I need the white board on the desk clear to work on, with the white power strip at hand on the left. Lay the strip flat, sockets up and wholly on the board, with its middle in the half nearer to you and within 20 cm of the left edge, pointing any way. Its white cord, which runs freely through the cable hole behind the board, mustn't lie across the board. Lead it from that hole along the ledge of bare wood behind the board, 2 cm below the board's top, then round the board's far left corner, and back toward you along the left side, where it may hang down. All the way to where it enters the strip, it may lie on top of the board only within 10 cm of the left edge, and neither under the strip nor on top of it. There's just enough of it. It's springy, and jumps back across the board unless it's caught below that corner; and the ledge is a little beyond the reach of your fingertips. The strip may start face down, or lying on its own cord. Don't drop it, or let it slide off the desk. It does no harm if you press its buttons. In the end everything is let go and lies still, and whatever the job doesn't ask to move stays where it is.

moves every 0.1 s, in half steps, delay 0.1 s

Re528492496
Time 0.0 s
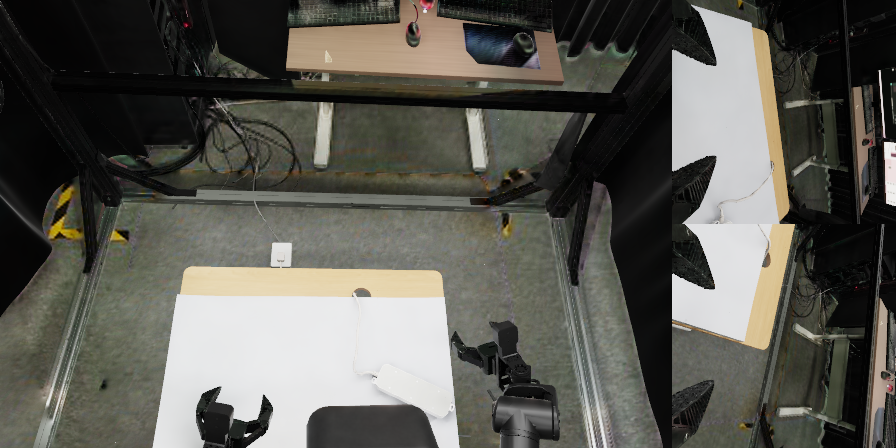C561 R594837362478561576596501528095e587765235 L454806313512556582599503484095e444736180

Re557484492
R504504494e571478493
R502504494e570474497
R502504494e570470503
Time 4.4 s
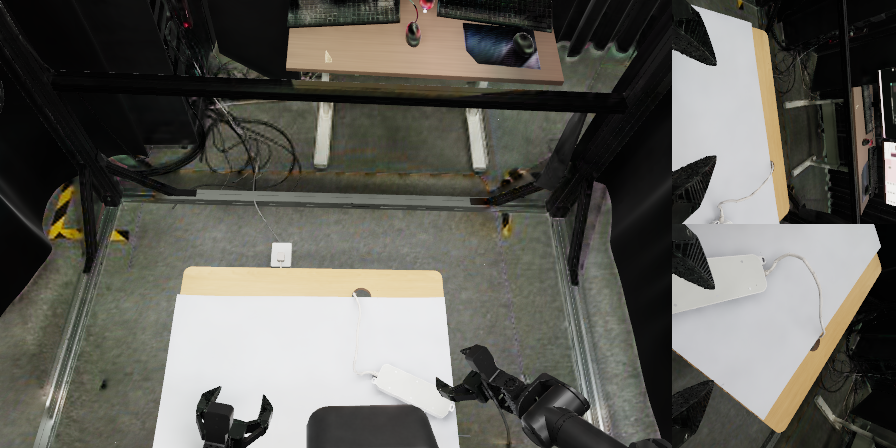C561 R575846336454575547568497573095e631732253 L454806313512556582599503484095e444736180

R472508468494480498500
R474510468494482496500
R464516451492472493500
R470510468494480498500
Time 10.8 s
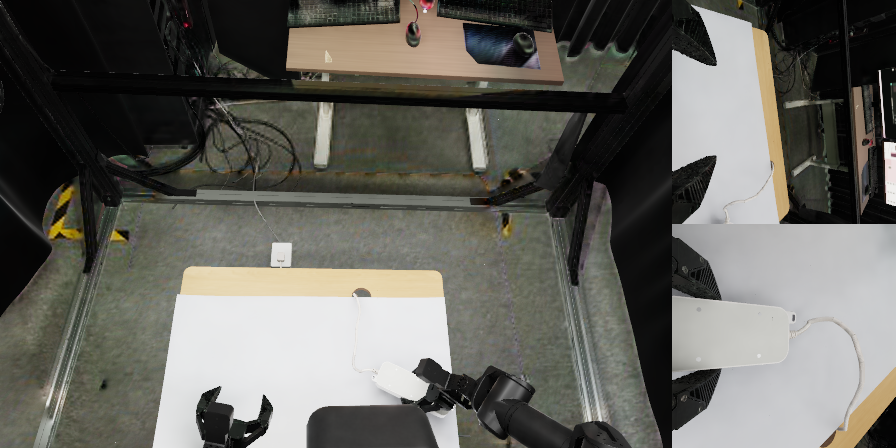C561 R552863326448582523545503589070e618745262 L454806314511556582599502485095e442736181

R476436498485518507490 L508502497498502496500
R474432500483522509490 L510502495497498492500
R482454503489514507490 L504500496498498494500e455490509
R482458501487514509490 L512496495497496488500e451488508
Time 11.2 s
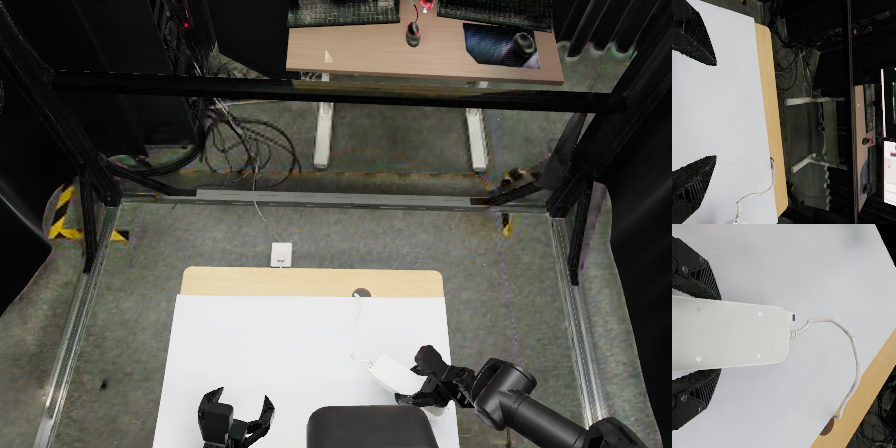C561 R548851326447582522556515581070e622741261 L456805313514556582599498485095e438735181

R480452497477522510490 L525500488494496479500
R474442502477522514490 L535498487492494469500
R475444506479522516490 L537496485491492465500e482492501
R479450506477522516490 L535496485489492465500e472490504
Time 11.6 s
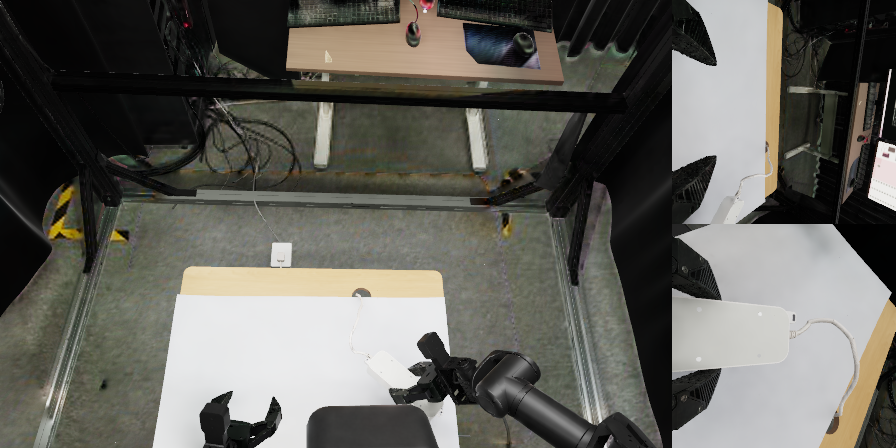C561 R543841324442580516566535566070e624739262 L463805311523556579597476489095e436734181

R480454505477522518490 L537496485490494467500
R478456504479522518490 L537496485490494467500
R480458503479522518490 L537500483489492465500e480494503
R480462499478522520490 L536504481487492465500e469492506
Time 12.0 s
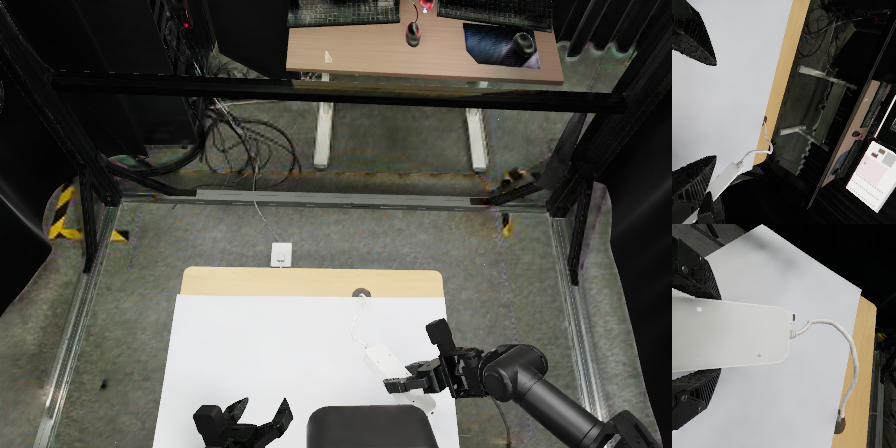C561 R538832324434574513569554547070e624739261 L472803308534553578587451495095e436733180

R482464501480524521490 L540506479487494465500
R482468499480524521490 L540504481487494465500
R482468499480522523490 L540504481487494465500e480496505
R482470499482524523490 L540504481487494465500e471496508
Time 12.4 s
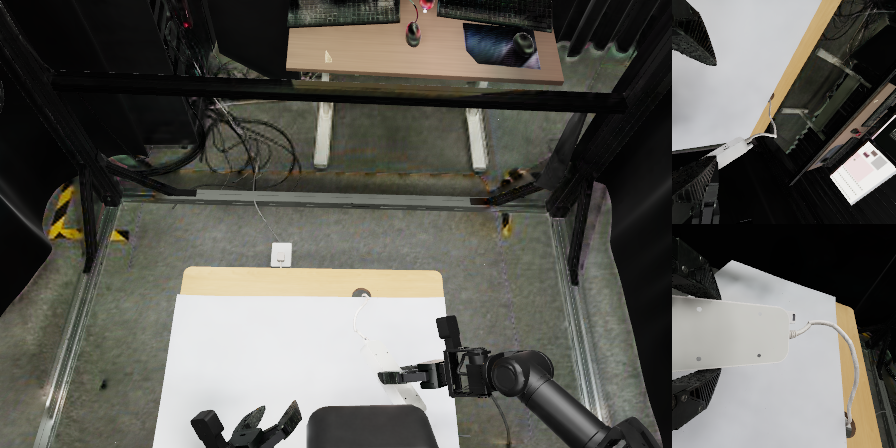C561 R533824325425564515565571526070e625739259 L481802305545547576571429502095e436733180

R482470499482524523490 L540506479486494467500
R480474493482524525490 L540504479486494467500
R482474499484524525490 L540504481487494465500e483502507
R482478495484524525490 L542506479485494465500e477502510
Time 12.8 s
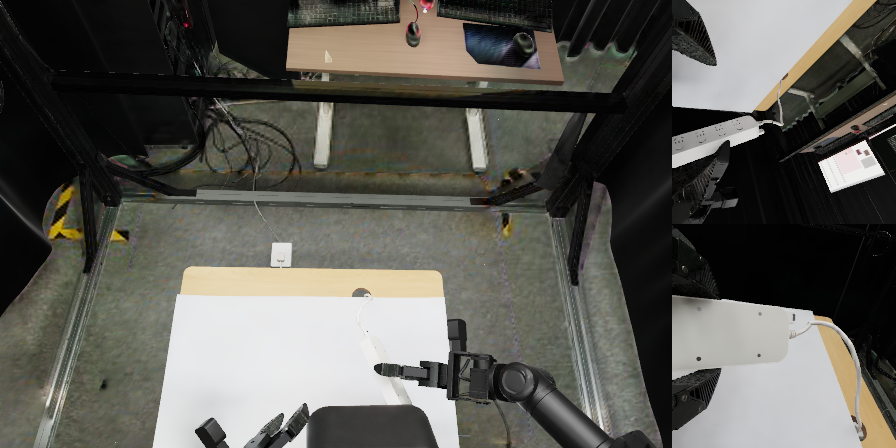C561 R530818325418554521556582508070e625740255 L489800303552540576552415509095e435733181

R478478494486524527490 L542508477485496465500
R475478492488524527490 L542508477487496465500
R475478492488524527490 L542510479485496465500
R477480492488524529490 L544510479485496465500e485510513
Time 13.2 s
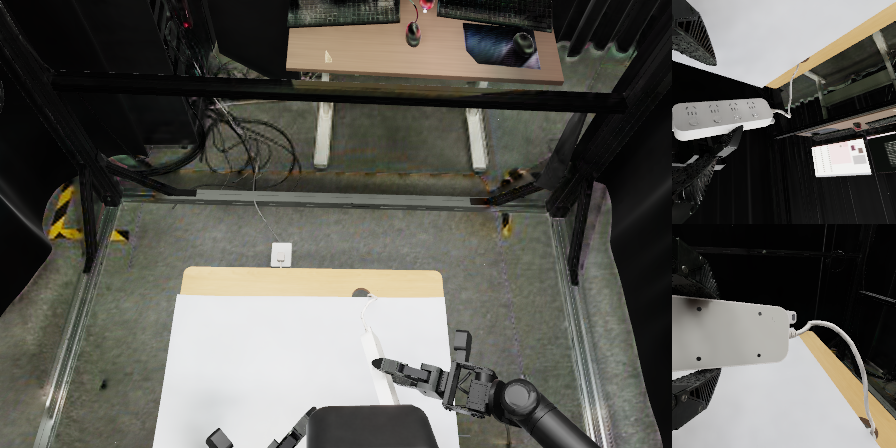C561 R526812326414539534538592490070e624742247 L499799299558528576523404517095e436735182

R477484492488524529490 L542508481486496467500e479512514
R477486492490522529490 L545514487486498475500
R477488492492520525490 L540516495487500483500
R484494495495516518490 L530514498491500489500
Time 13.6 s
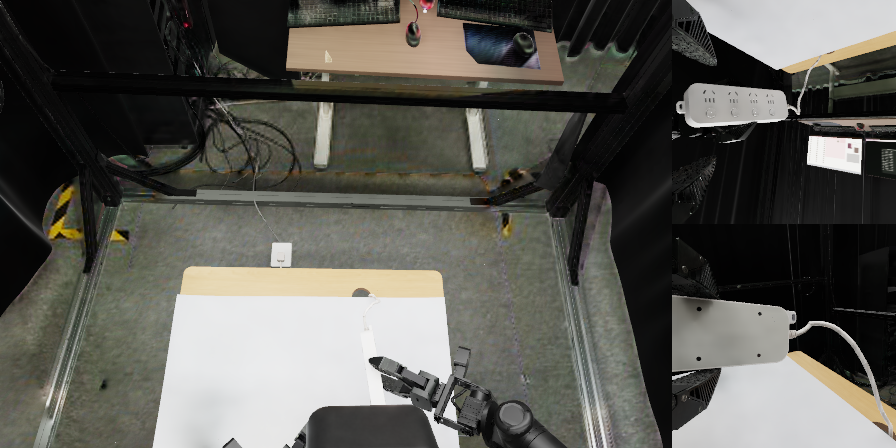C561 R522809326415525546517596479070e622746241 L508798299560520577503403522095e436738184

R486494493497510514490 L522516500492502495500e476516520
R488492497497508514490 L520516501492502497500e470516524
R490494499497508512490 L520518499492504499500
R492496499497508508490 L516518497492504499500
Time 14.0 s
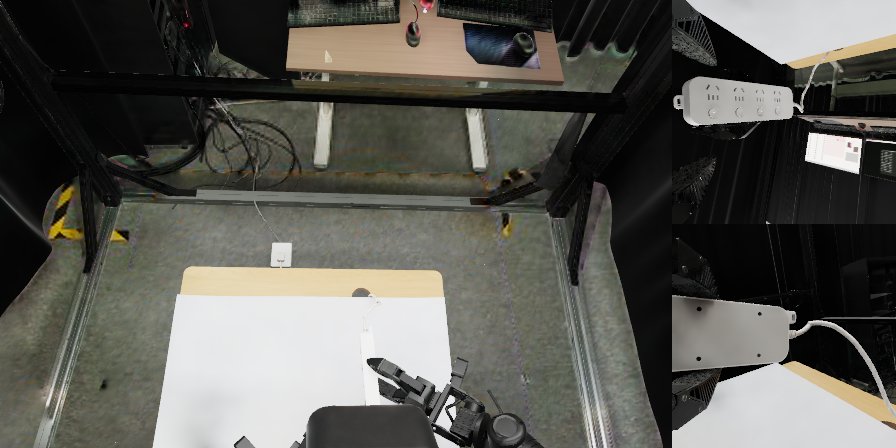C561 R520808325416520551508597476070e620748237 L512798300561518577500403523095e437741186

R494496498497506508490 L510518499494502500500
R492494497499504508490 L510518499494502502500
R492496497499504508490 L510518499492502501500e475510518
R494496498497504508490 L508518499492502501500e468508520
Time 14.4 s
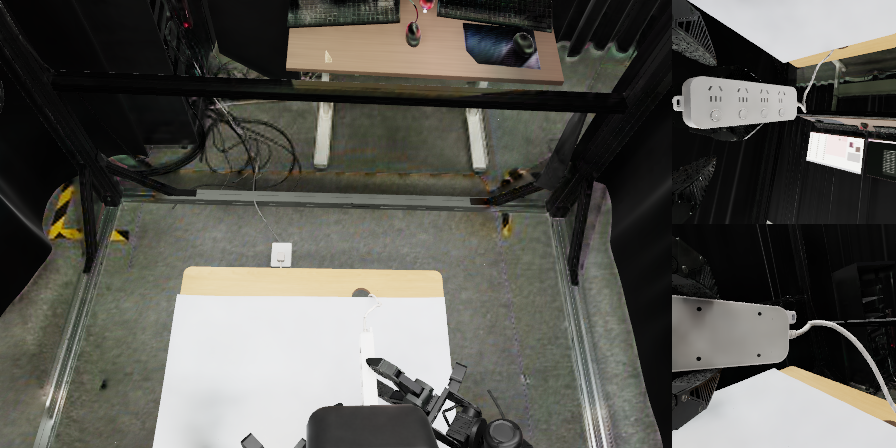C561 R519808325418516554502597475070e618749236 L515798302560517578499403523095e437743188

R494498498 L505518492492506501500
R496498498 L499518490492504501500
L497518490494504504500
L497518490494502504500
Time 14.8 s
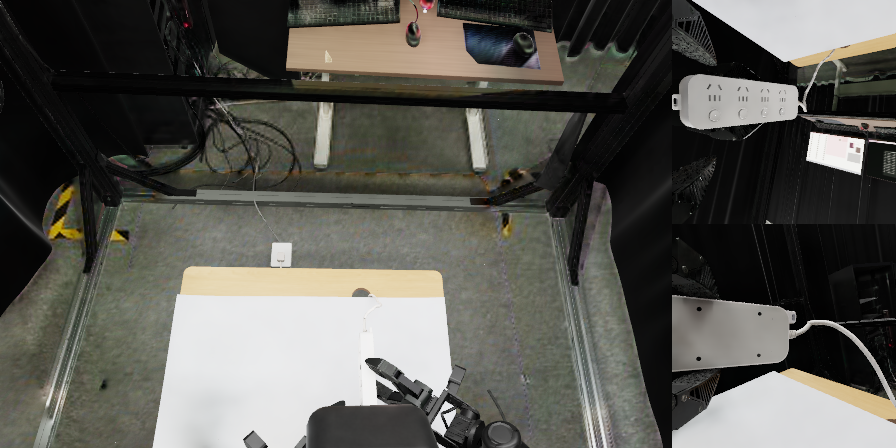C561 R519808325418515555501596474070e617749235 L516799303561517577499403523095e435744189

L497518490492502501500
L497518490492502501500
L499514492
L500508494
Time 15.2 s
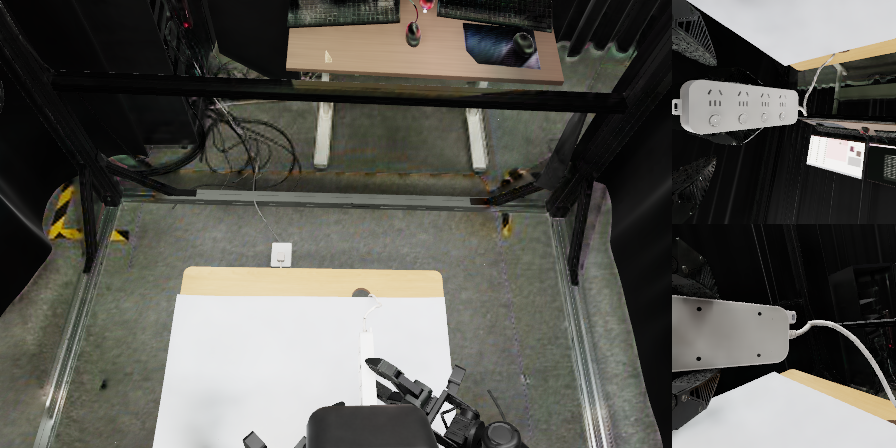C561 R519807325418515555500597474070e617749235 L515800302561520576500403525095e434744190

L498504498
L498502498
hold
hold
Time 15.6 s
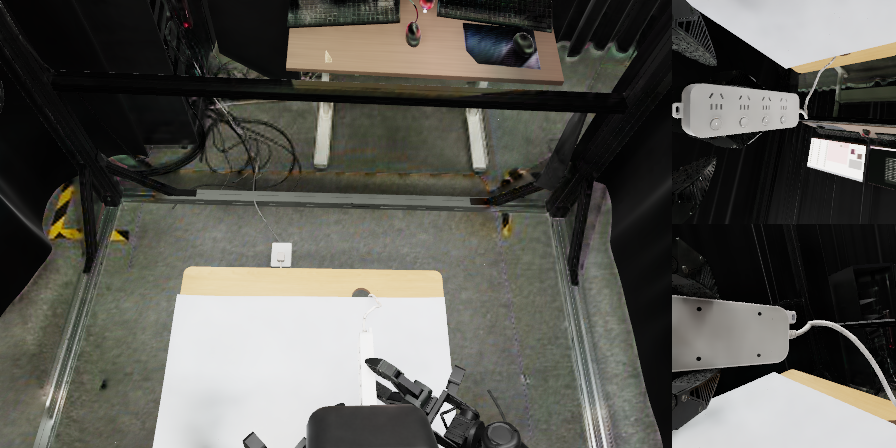C561 R519807325418515555500596474070e617749235 L515801301562521576500403526095e435744190

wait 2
L504502504
L507502509
L515504519
L522506526500500502500
L530508532e506530531
L531508536500500502500e505532536
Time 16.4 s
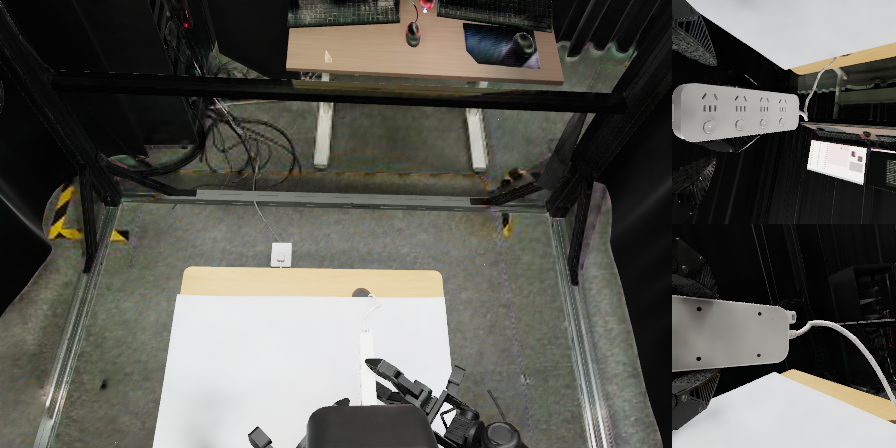C561 R519807325418515555500596474070e617749235 L519802306561522576501404527095e437748193

L532508532
L528504528500502502500
L522504524
L513500515
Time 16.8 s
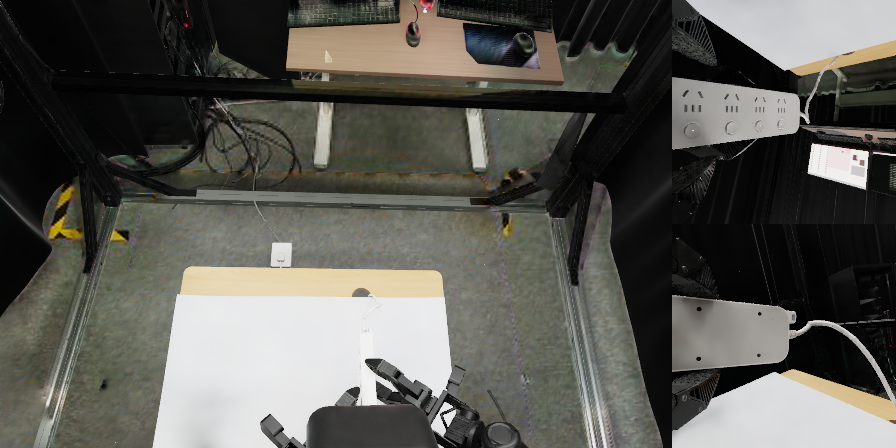C561 R519807325418515555500596474070e617749235 L524804311561524576503404527095e438752198

L511502511e488512521
L513504511e486512525
L515504511500502502500
L513502511
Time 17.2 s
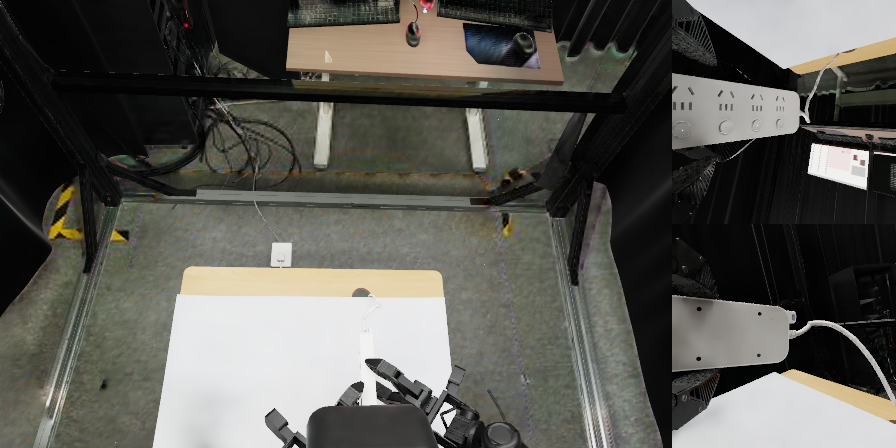C561 R519807325418515555500596474070e617749235 L526805313561524575504404528095e438755201

L509500509
L509502509
L509504511e490510521
L507502509502500502460e489508519
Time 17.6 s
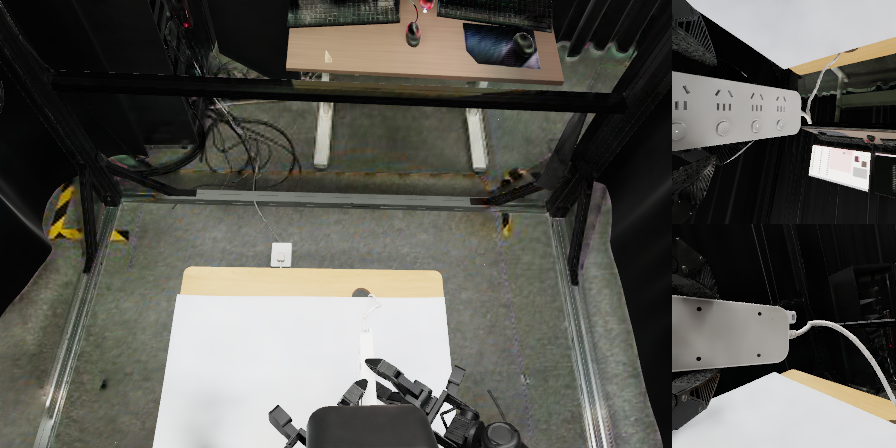C561 R519807325418515555500596474070e617749235 L528805315561524576503404528095e438756203

L506500502502502502460
L504500500500500500460
L500502500500500500460
L500500500500500500460
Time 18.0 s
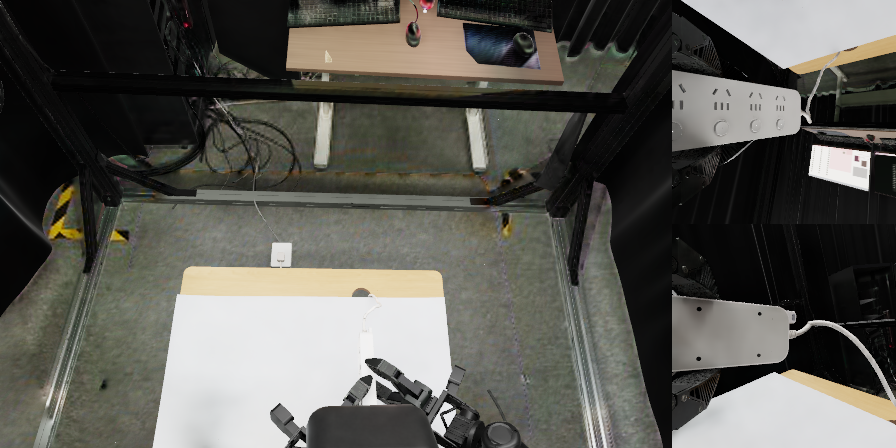C561 R519807325418515555500596474070e617749235 L528805316561524575504404527070e437757204

L502500500500500500460
L502500500500500500460
hold
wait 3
R500500500500500500526
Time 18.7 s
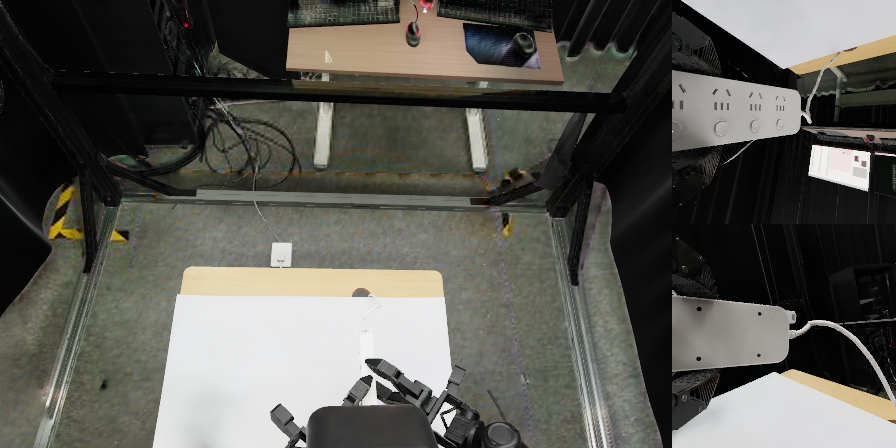C561 R519807325418515555500596474070e617749235 L528805316561524575504404527070e437757204

R500498500500500500526
R500498500500500500524
R502502500500502498512 L500494502
R510500495 L500494502e487502511
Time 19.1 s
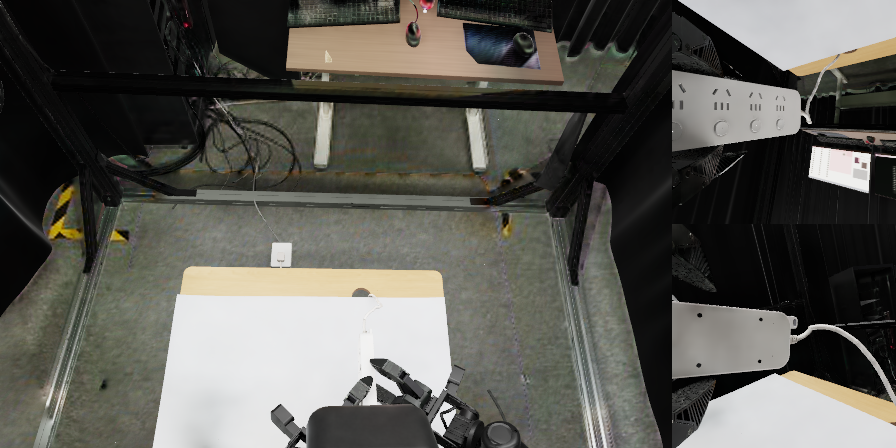C561 R519807325418514555499597474095e618749235 L528806315561525575505404528070e437757205

R517498489 L500494502e485502513
R539494485 L496500506502502502490
R554492480500500498500 L489508511500502506490
R567502485501498492500 L474520522499502516490
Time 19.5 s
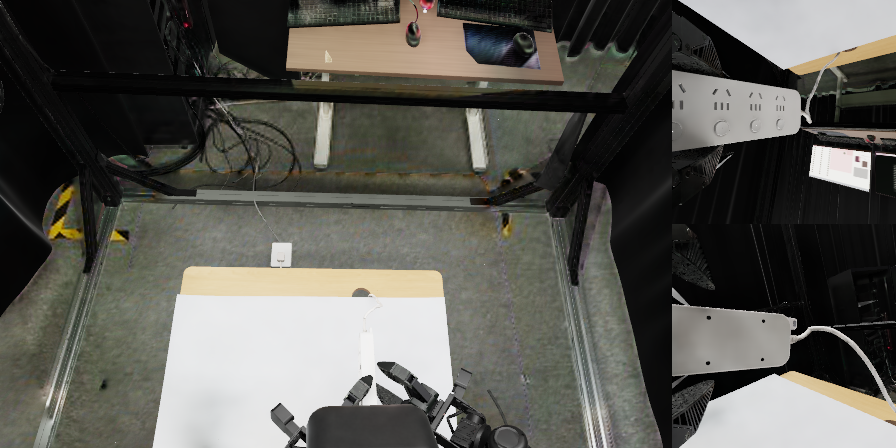C561 R525805322418514556499597474095e621745233 L527806316561526575507404528070e435757207

R573510491501498490500 L468526528499502520490
R560510500503498492500 L472518526499502516490
R558520506501498490500 L470520528499502518490
R565526515503498488500 L464526531498504522490
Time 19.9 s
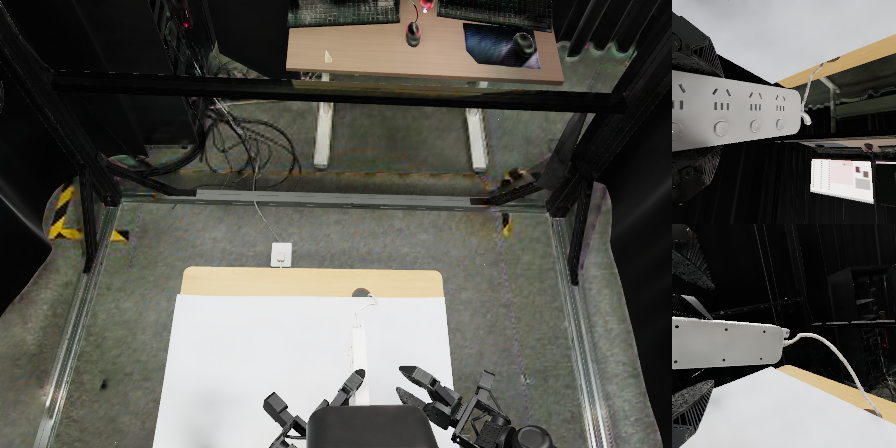C561 R537807321418518554505597475095e627739234 L522812321558536573520407529070e433758211

R572526523505498486500 L459528537500504524490
R570528523503498486500 L459530539500504526490
R570526525503498486500 L459534537498504526490
R570526525503498486500 L457532537498504526490
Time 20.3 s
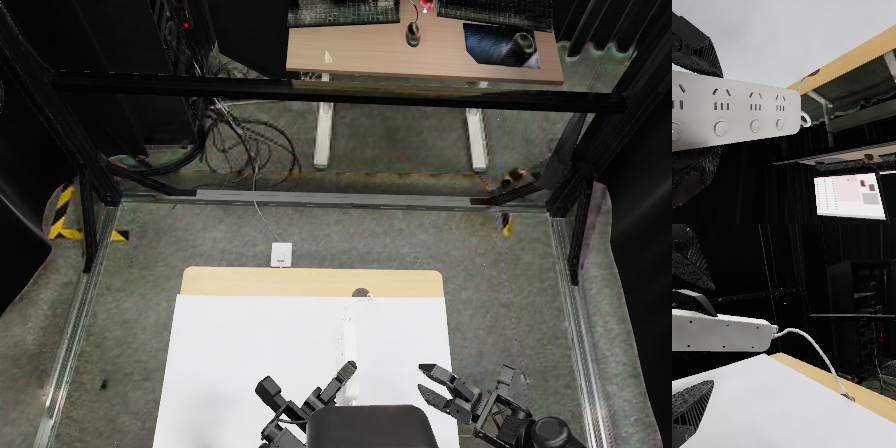C561 R549812324418523553512596477095e629737237 L515817327554545571536411530070e430759216

R545516517503500492500 L472520524499502516490
R541516515503500492500 L468522528499502516490
R549522514503498490500 L457536535498504526490
R549518518503500490500 L455530539500502524490
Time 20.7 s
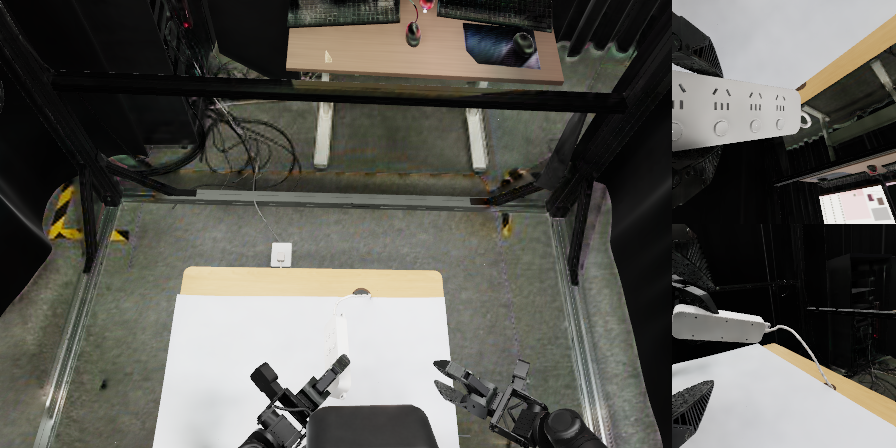C561 R560816327419528552519596479095e630736241 L508824333548556568552420530070e428761222

R535512515501500492500 L457528541500502524490
R525510508 L453538541498504530490
R521508508502500496500 L459530537498502524490
R512506505 L459528537498502524490
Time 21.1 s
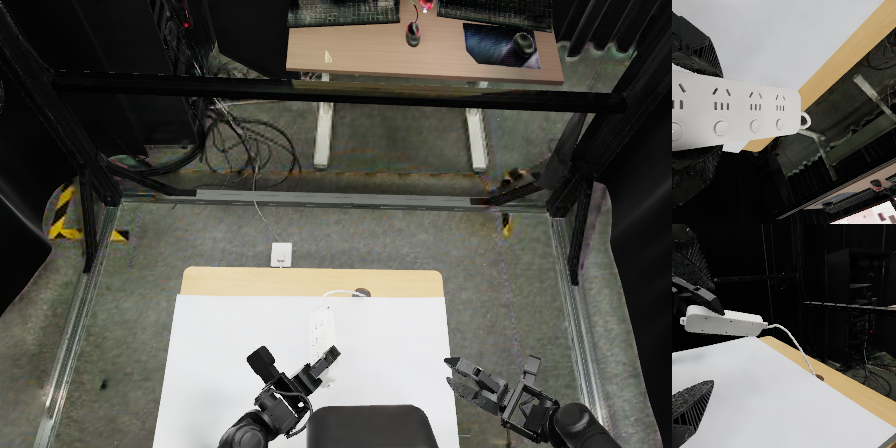C561 R566818329420530552522595479095e631735243 L500831340539564566565430529070e427762230

R504502502 L453536541498504528490
L457528539498504524490
L457528539498502524490
L453534543498504528490
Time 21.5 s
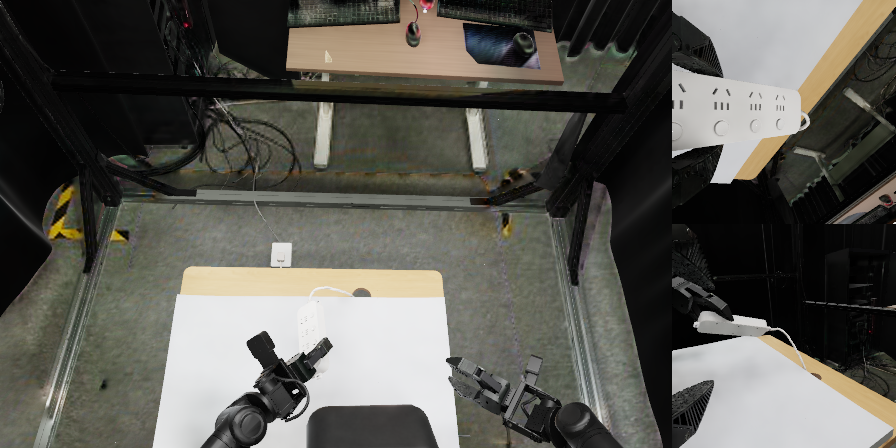C561 R566819329420530552523595480095e631735243 L492838346528572564578444528070e427763238

L457528539500502524490
L457526541500502524490e511504537
L453536541498504528490
L457526541498502524490
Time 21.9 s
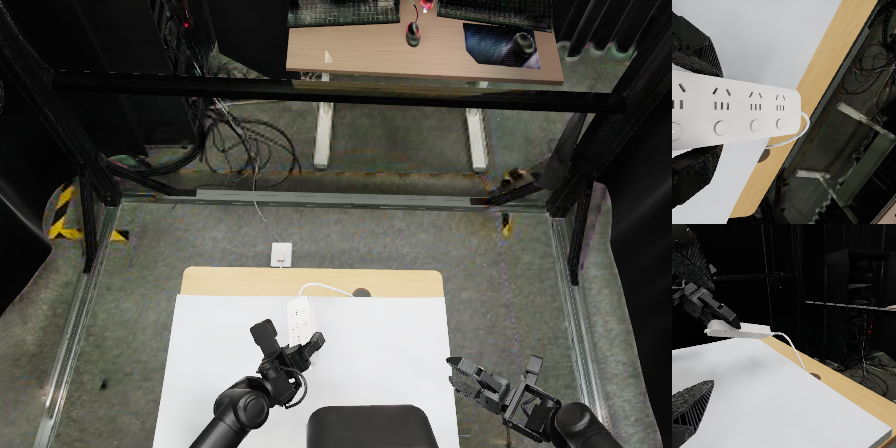C561 R566819330421530553523595480095e631735243 L484845353517577561588461526070e429763246

L455524543500502524490
L451532544500502528490
L453528539498500524490
L455524541498502524490
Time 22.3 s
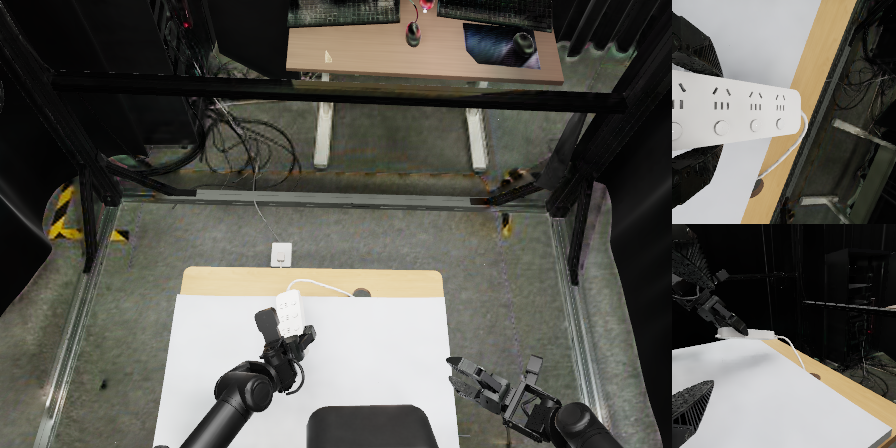C561 R566819330421530553523595480095e631735243 L476851360504580560594477524070e432763255

L447530544498502528490
L451522538500500524490
L443514534501498518490
L428516531499496516490
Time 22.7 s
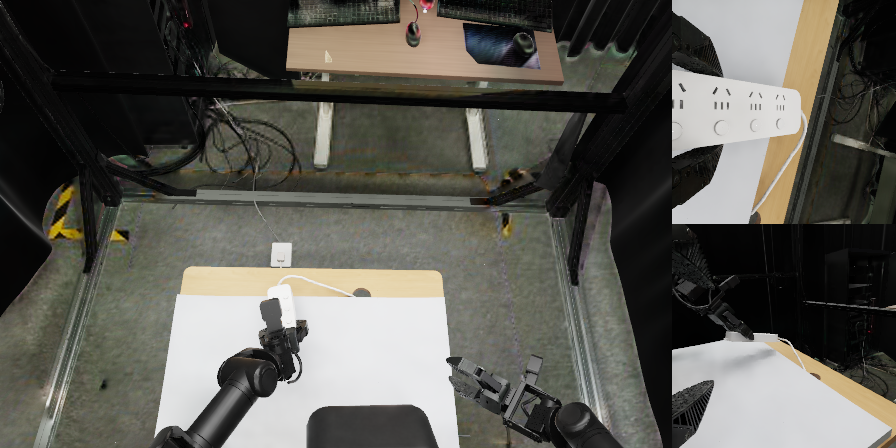C561 R566819330421530553523595480095e631735243 L468857366493581558597492522070e435763263

L428512527499496514490
L428504521499494508490
L417500516500490506490
L403500515500488506490
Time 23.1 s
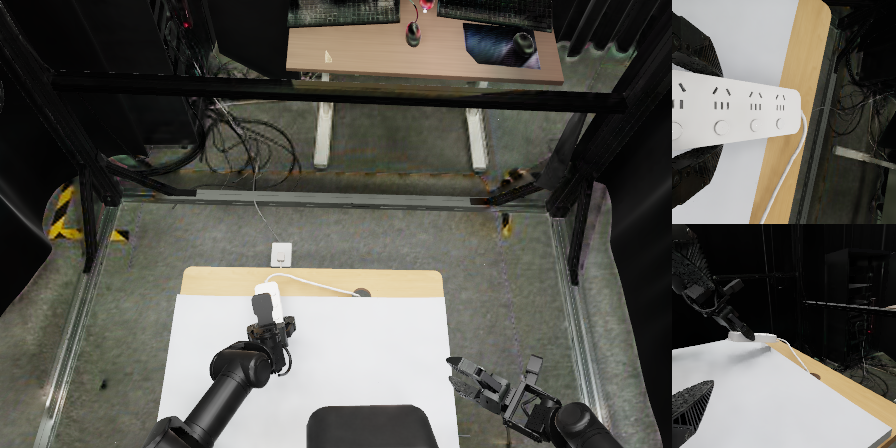C561 R566819330421530553523595480095e631735243 L456860368487582556597498525070e434761266

L435496511500492504490
L435494509500492504490
L423494510500490502490
L403494511500486502490
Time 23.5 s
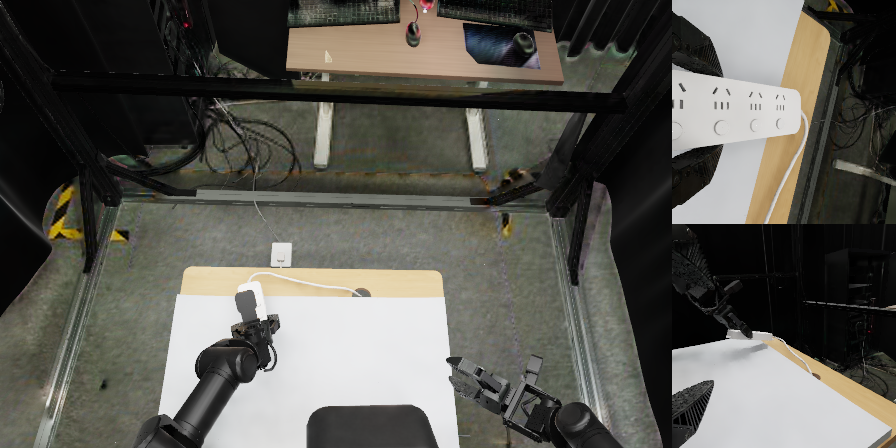C561 R566819330421530553523595480095e631735243 L445860369485583554596499529070e430760267

L425494510500490502490
L429494511500492502490
L421494510500490502490e488494503
L401492509500486504490e486492505
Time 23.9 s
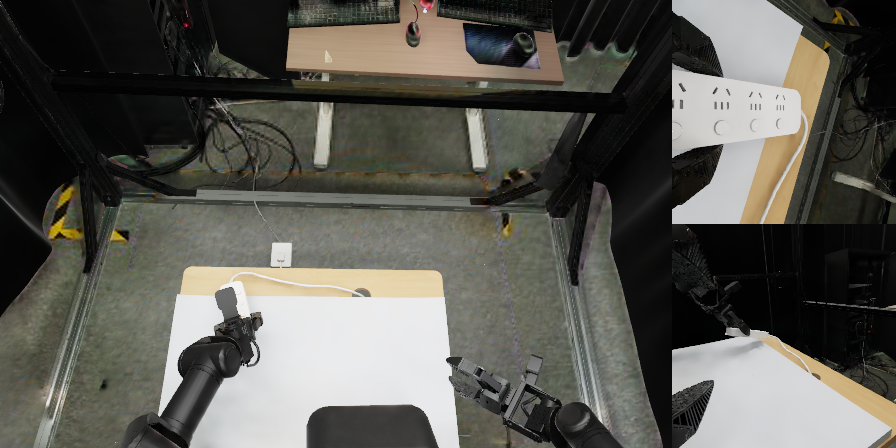C561 R566819330421530553523595480095e631735243 L433860370482584552594500534070e427758267

L429494507500488502490
L431496505500492502490
L421492508500492500490
L401492507500488502490
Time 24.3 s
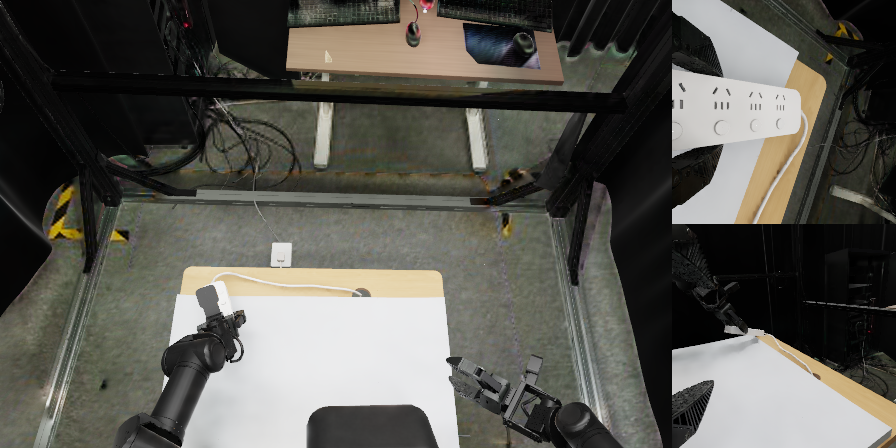C561 R566819330421530553523595480095e631735243 L422861370481585549592499538070e425757269

L425490508502490504490
L431492507500492502490
L417492504500492502490
L393490504500490504490
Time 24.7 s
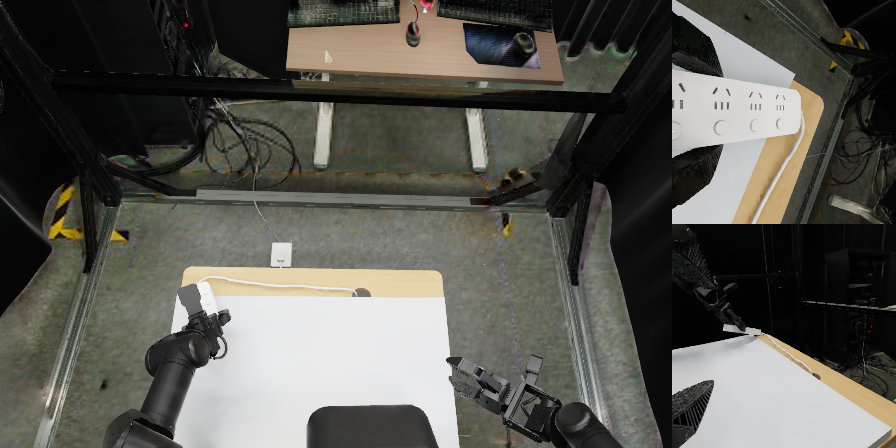C561 R566819330421530553523595480095e631735243 L411861369480586547591498541070e422754271

L390492496500490506490
L400496491500492504490
L421498490500494502490
L428500473500492504490
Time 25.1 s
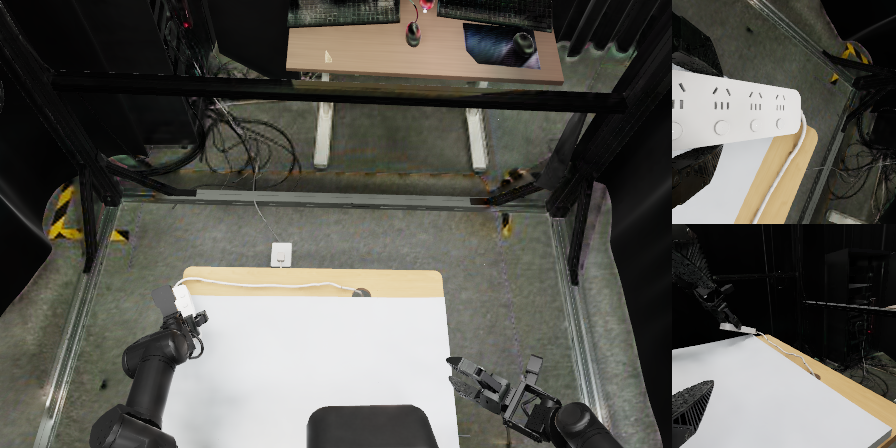C561 R566819330421530553523595480095e631735243 L396863367479587545589498545070e419752272

L431502455500490504490
L445502462500492504490
L465500455500490504490
L476496446502486504490
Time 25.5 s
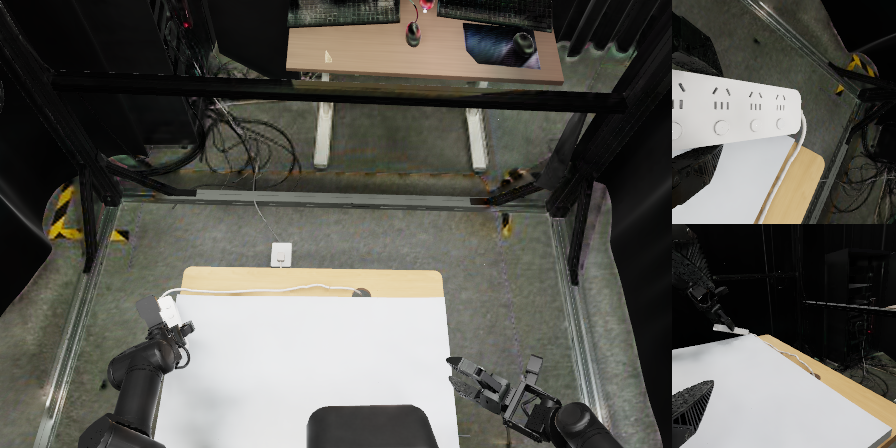C561 R566819330421530553523595480095e631735243 L391864359477587543587499549070e416752266

L472500444502488504490e486514439
L476498440502488504490e491512435
L487496433502482502490
L493498433500484502490
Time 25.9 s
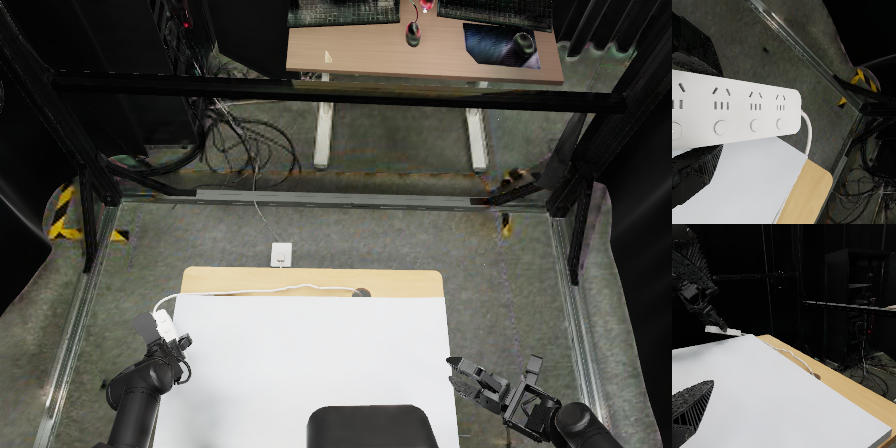C561 R566819330421530553523595480095e631735243 L391864347473587541582498557070e414755254

L489498429500484504490
L488498425500482504490
L493500429500486502490
L495500427500484504490
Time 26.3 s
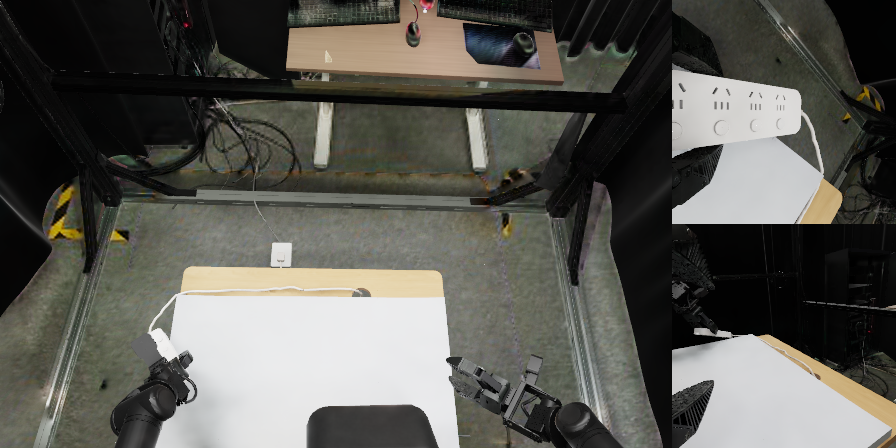C561 R566819330421530553523595480095e631735243 L392864333469587538576499565070e414756241

L501500428502480506490
L504502442502484504490
L506504444503484510490
L513494457511480515490
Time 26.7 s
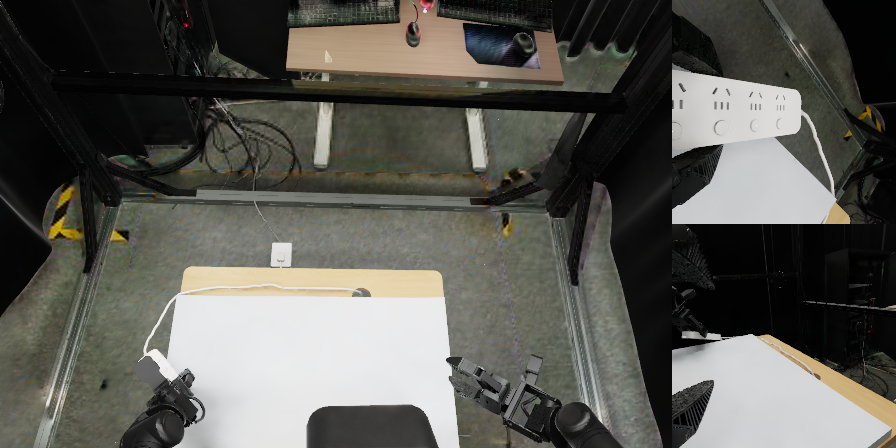C561 R566819330421530553523595480095e631735243 L394864322461584537568500573070e419758230

L539506465513480515490
L544512471513480519490e580534480
L563516493513486517490e584534500
L566518497511488515490
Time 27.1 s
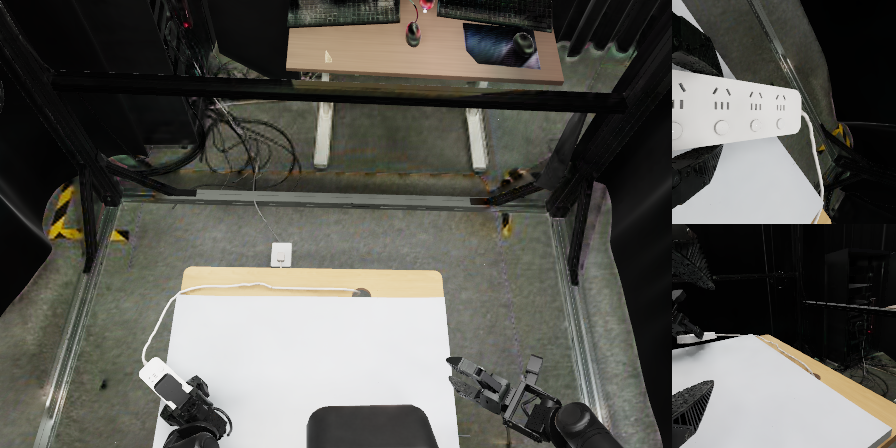C561 R566819330421530553523595480095e631735243 L404865318446575539559500581070e431763225

L538510501505494508490
L534510503506496506490
L528508506507494511490
L544514503506496506490e528510532
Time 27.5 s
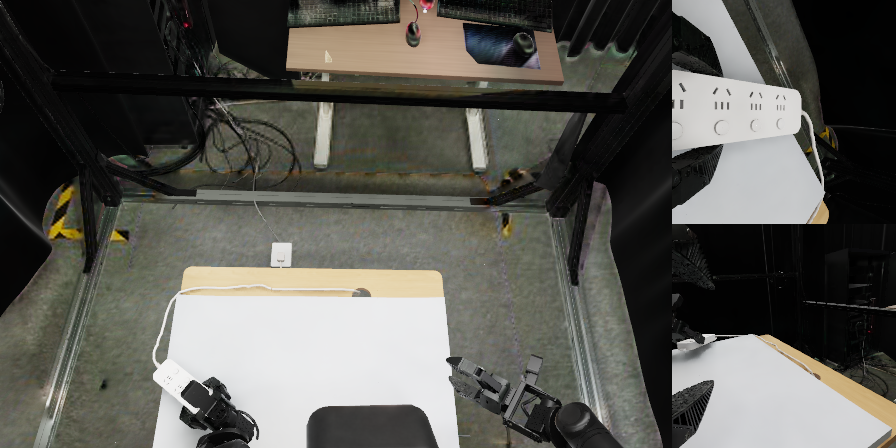C561 R566819330421530553523595480095e631735243 L414868318441569540556500583070e441766228

L520504503504498506490e502504526
L510502505504498506490
L510504505504498506490
L516506505504498506490
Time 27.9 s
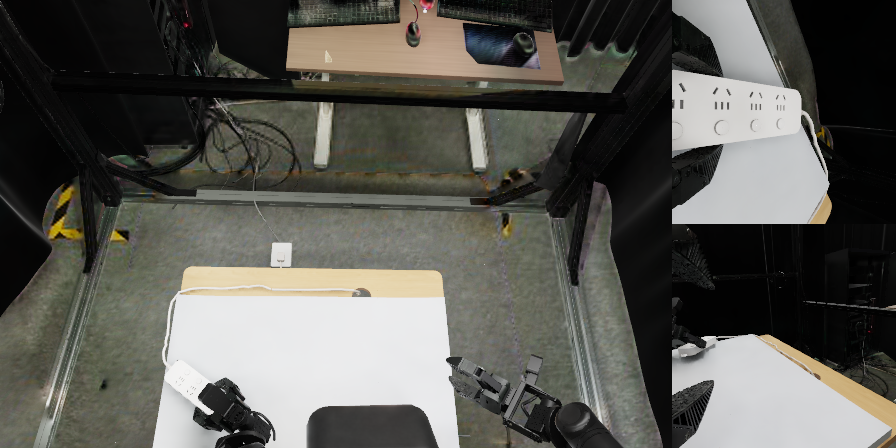C561 R566819330421530553523595480095e631735243 L419870319438567541556500583070e446768232

L510504505504498506490
L506502504504498504490e496502526
L502502504504498504490e494502530
L498502506503500508490
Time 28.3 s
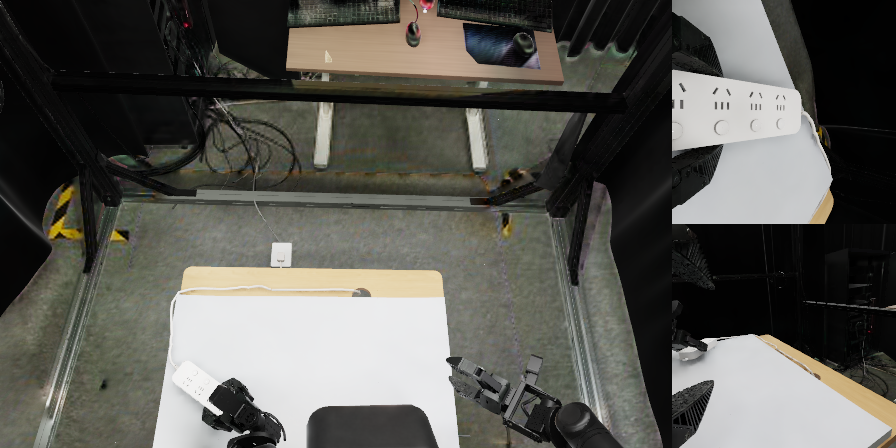C561 R566819330421530553523595480095e631735243 L423871319436565542555500584070e449768236

L500502504504498506490
L500500504
L492500503
L490498503e491500517
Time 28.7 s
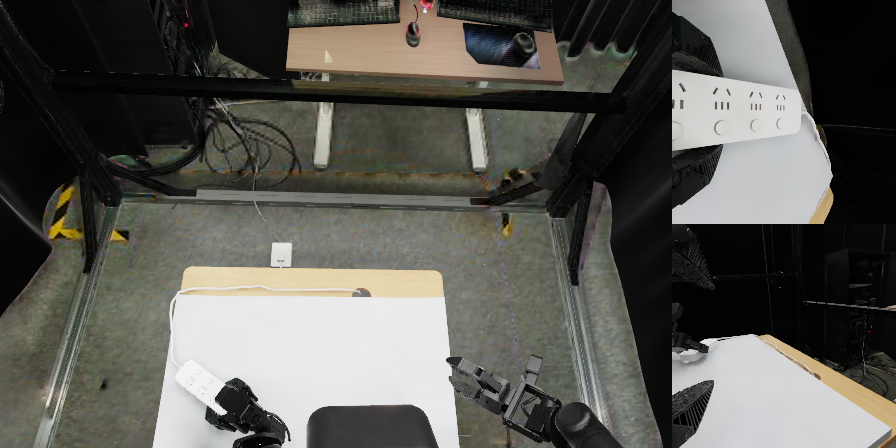C561 R566819330421530553523595480095e631735243 L424873320435563542555500584070e451769240

L490494501e489500513
L488492503
L486494501
L486494501
